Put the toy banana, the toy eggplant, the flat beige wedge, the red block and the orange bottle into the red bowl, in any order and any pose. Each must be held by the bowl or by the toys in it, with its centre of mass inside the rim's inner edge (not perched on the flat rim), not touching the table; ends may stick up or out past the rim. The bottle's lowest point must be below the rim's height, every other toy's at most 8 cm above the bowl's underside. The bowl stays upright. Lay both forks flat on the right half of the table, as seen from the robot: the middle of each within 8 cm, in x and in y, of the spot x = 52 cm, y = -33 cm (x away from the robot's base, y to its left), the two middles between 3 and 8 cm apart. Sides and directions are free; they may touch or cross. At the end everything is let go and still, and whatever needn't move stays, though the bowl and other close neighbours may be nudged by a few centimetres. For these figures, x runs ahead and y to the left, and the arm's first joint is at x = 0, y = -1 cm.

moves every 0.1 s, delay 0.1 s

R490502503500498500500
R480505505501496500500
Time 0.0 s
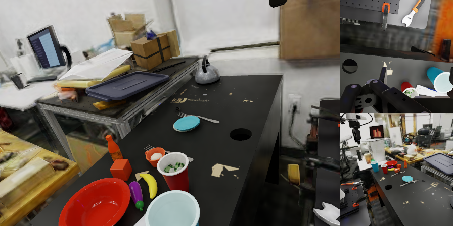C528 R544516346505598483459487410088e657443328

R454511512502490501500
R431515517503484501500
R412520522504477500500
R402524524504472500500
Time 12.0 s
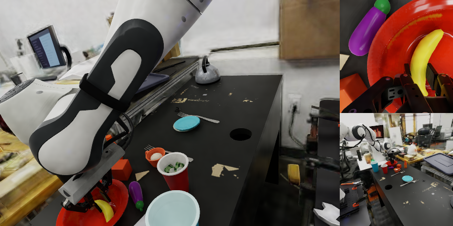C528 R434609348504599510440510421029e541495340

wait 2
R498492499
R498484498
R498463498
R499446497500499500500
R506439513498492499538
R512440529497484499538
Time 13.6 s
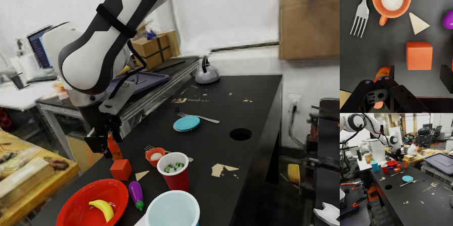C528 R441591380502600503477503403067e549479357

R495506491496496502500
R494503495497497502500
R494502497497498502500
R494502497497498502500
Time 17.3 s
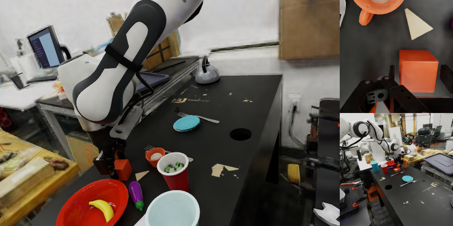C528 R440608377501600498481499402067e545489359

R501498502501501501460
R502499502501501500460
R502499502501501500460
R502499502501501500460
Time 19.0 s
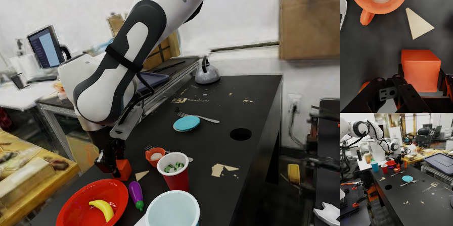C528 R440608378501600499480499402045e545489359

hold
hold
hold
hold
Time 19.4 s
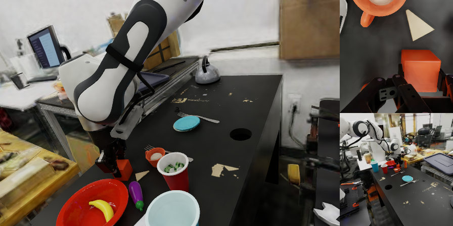C528 R440608378501600499480500402045e545488358

R499492501
R499486501
R500469500
R502454500
R502439495
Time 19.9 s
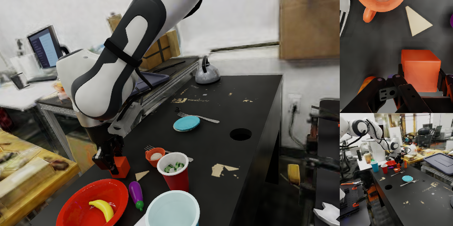C528 R439604378499600500480500402045e546486358

R503430489
R496440464500483499490
R489454441501468500490
R478478422502449501490
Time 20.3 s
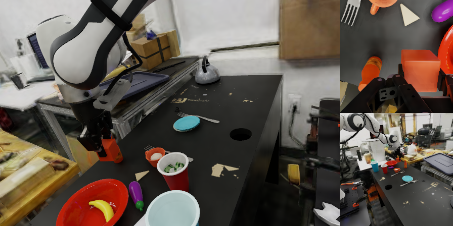C528 R436584374498600500486500401045e549478356

R470496415502438501490
R469515418501436501490
R466526426501439502490
R472546453500456501490
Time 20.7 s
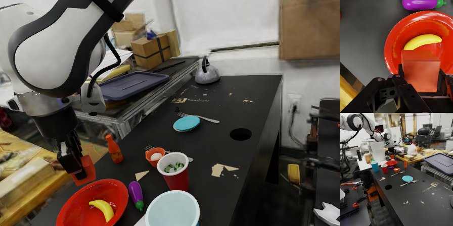C528 R430580347495600500543502410045e549477349

R477560476499473501490
R482562497499486501490
R484557508499492502490
R485543510499496502490
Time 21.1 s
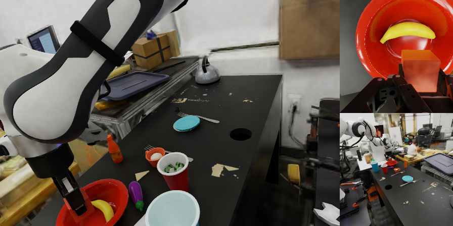C528 R428595336496600499566502425045e544487347

R486531510499497502490
R486520509499498502490
R486515508499498502490
R492509507499498502490
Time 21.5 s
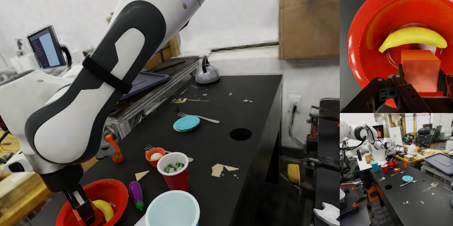C528 R428605337496600499567502426045e542493347

R497505506
R498503506499498502514
R499503505500498501509
R499501505500498501509
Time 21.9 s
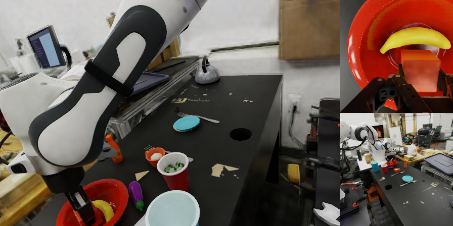C528 R427606338495600499567502426048e542494348

R499500505
R499500505
R499500505
R499500504
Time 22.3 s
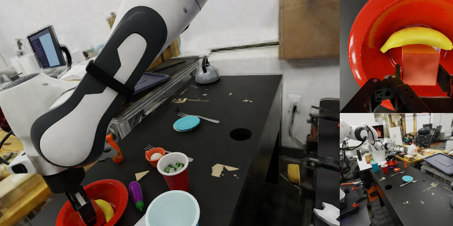C528 R427606338494600499568503426054e542494348

R500500503
R500500500
hold
R500500498
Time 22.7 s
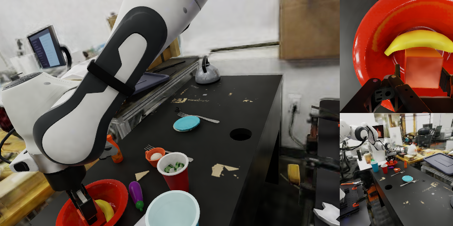C528 R427606339494600499569503427054e542494348

hold
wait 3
R501492501
R501484501
R505462505
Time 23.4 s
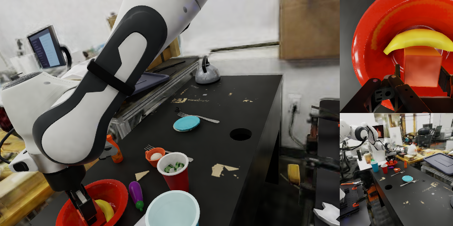C528 R427605339494600498569503427054e542493349

R510443508500499498500
R524430523500499497500
R536425536501498495500
R551443554500498494500
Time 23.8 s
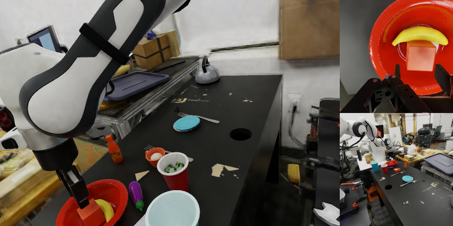C528 R427591343492600499569505428054e546484351

R562462566500498493500
R563497569499499493500
R559522568499499493500
R544542548498499495500
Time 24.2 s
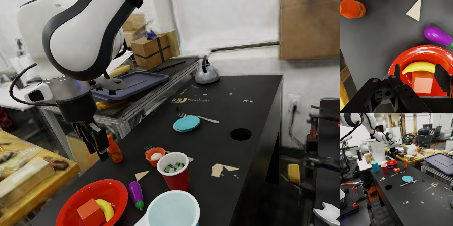C528 R441580364497600501571503430054e555470358

R529553531498499497500
R514548513
R503541502
R499524498
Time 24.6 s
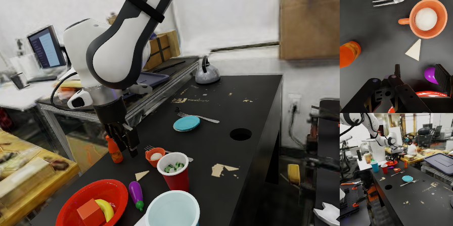C528 R452593375502600500572499431054e557469364

R499511498
R498503500
R497500501
R496499502
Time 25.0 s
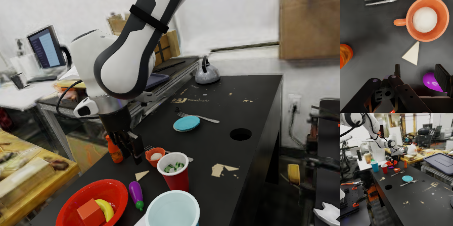C528 R453597374502600499572498431054e556471364

R496499502
R496499502
R496499502
R497499502
R497499501
R497499499
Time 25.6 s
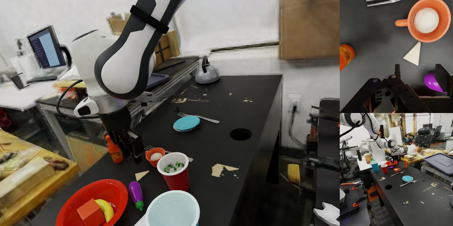C528 R453597375501600500572499431054e556471364

R497499498
R498499498
R498500500
hold
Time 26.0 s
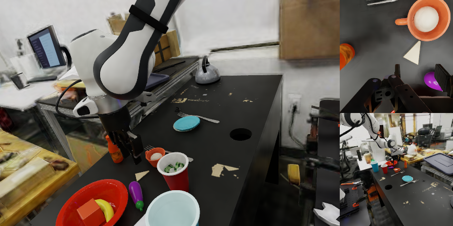C528 R453597374501600500572499431054e555471364

hold
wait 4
R497508500
R495515500
R495527500
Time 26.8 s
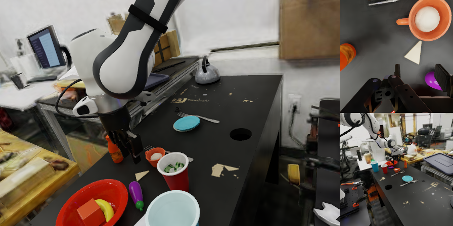C528 R452597375501600500572499430054e555471364

R495536499
R495537500
R494534500
R494526501
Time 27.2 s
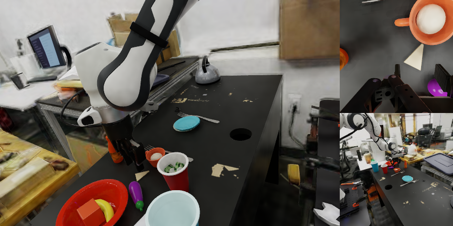C528 R453605374502600499572498430054e553476364

R493520502
R494514502
R494511502
R497507502
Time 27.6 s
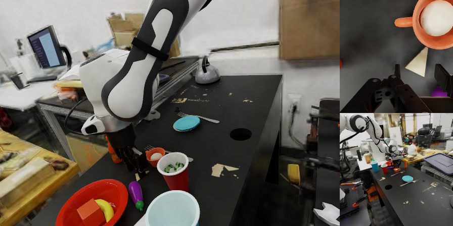C528 R452611374502600498571497430054e551479365

R500504501
R500503501
R500502501
R501502501
R501502501
R501502501
R501503501
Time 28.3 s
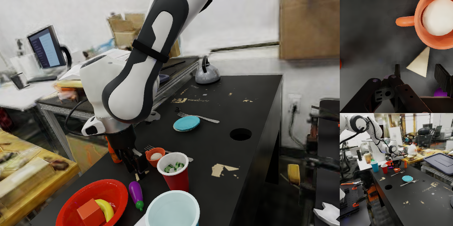C528 R452611374501600498572498430054e550480365

R502504501
R502505501
R502505500
R501505500
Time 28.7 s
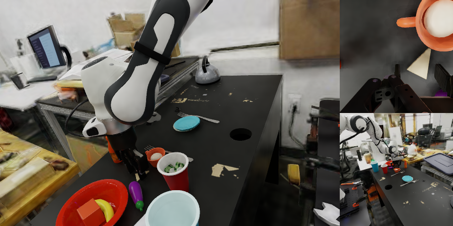C528 R452612374501600499572499431054e550480365

R500504500
R500502500
R500501500501501500460
R500500500501501500460
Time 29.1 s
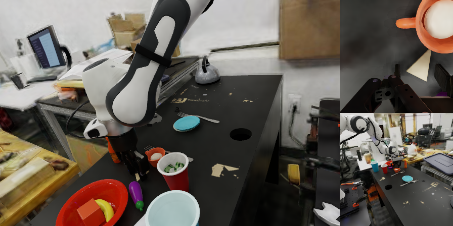C528 R452613374501600500573499431052e550481365

R501501500500501500460
R502502499500502500460
R503503500500502499469
R503503500500502499470
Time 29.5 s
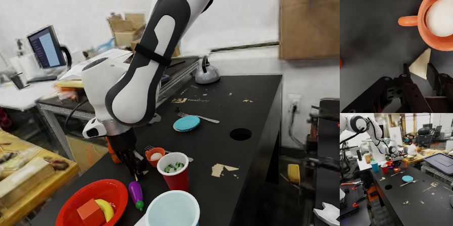C528 R452613374500600500573500431031e550480364

R503503500500501499470
R503503500
R503503500
R503503500
R502497499
R502491498
R500474495
R498457492
R493433484499509499490
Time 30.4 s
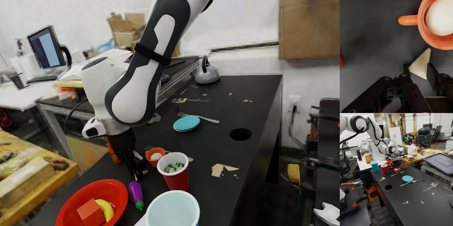C528 R451611374500600500573500431031e551479364

R490416476498516498490
R480419461496534498490
R471429449494550499490
R460457441493561499490
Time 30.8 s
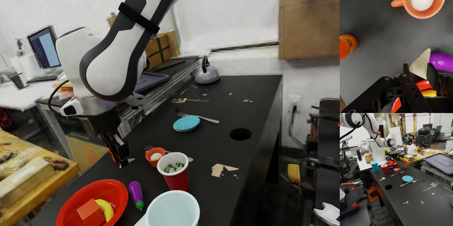C528 R446591368498600500557501418031e553472359

R452481439493566499490
R451507444493563500490
R451526450494560501490
R462537465495547500490
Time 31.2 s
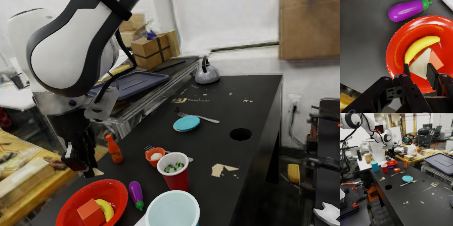C528 R434583350495600496498496400031e550474350

R469540478496535501490
R477533490497522501490
R482525497497513501490
R486515499497507501490
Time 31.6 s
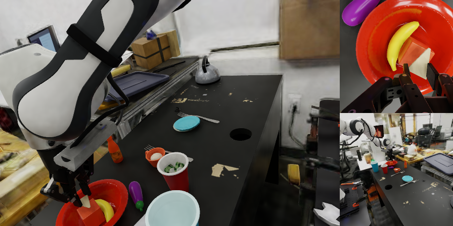C528 R428595342493600497465494406031e545485344

R489509499497505501490
R494502498498503501490
R498498498498503500490
R499497498498502500514
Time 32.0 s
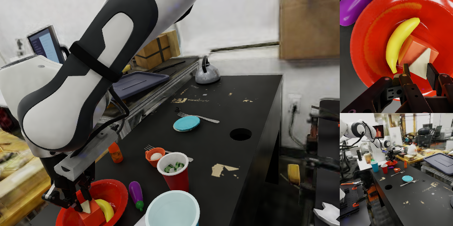C528 R426599342492600497462494408031e543489344

R499496498498502500509
R499496498498502500509
R499496498498502500500
R500497498498502500500
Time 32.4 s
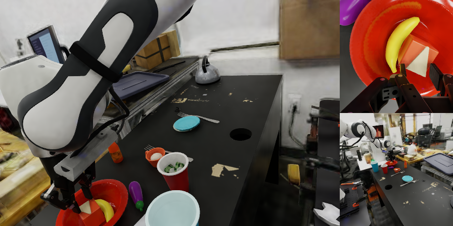C528 R426599342492600497462494408040e543489344

R500497498498502500500
R500497498
R500497499
R500497499
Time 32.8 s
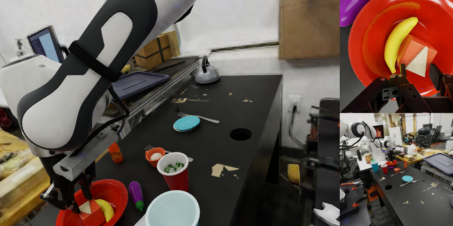C528 R426599342492600495461492408039e543489344

R500497500
R500498500
hold
hold
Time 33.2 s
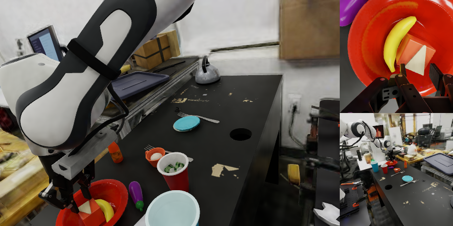C528 R426598342491599495460492409039e543488344

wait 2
R504492502499501499500
R506484503499503498500
R523476516495515495500
R540470527492527492500
R559478543486542490461
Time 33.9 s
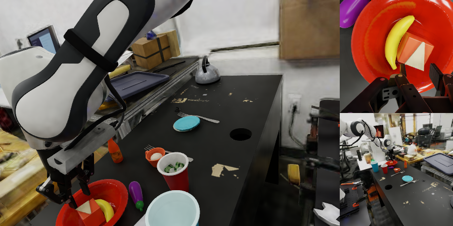C528 R427594343492599493453490412039e545486345

R572487553481552489461
R574504548481549491463
R571516539484543494473
R552524519490528497484
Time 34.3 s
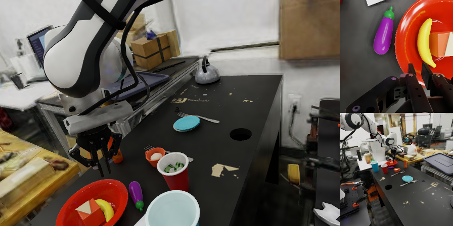C528 R442591359495598479417484447012e550475352

R535526500494517498493
R522516489497508500500
R514506486499504501500
R509499490
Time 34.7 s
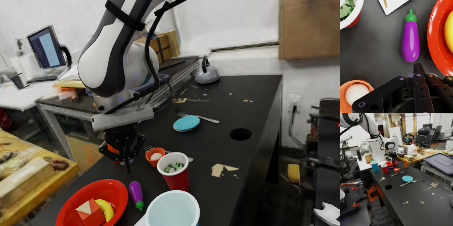C528 R452598364493596474408484464000e553471356

R507496493
R505496495
R504497495
R504499495
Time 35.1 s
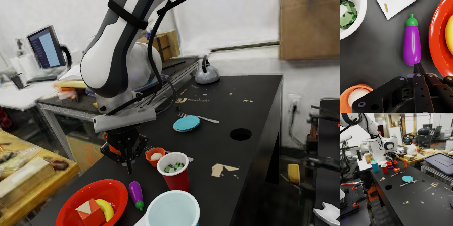C528 R453598363493596474408484465000e554469355

R503499495
R503499496
R502499497
hold
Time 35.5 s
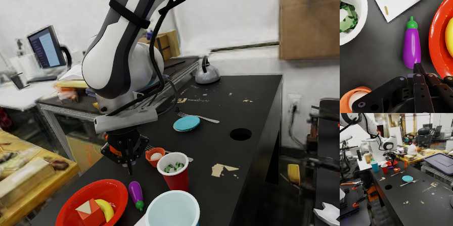C528 R454598361492596475408483466000e555469355

hold
R500500502
hold
hold
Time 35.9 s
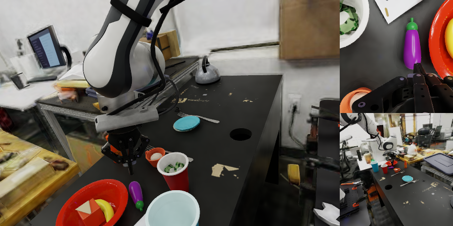C528 R454598361491596474408483466000e555468355

hold
hold
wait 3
R499501501500499500540
R499501501500499500540
